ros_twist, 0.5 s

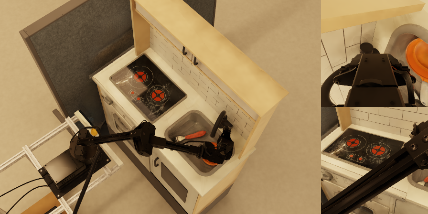R 435 -266 46, 66 45 -60, -58 -20 -79, 39. Camera -107 -574 1390, 28 36 -89, 79 -62 0

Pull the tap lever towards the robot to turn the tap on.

twist: {linear: {x: -0.008, y: 0.003, z: -0.021}, angular: {x: 0.13, y: -0.07, z: -0.02}}
gripper: {position: 0.040}
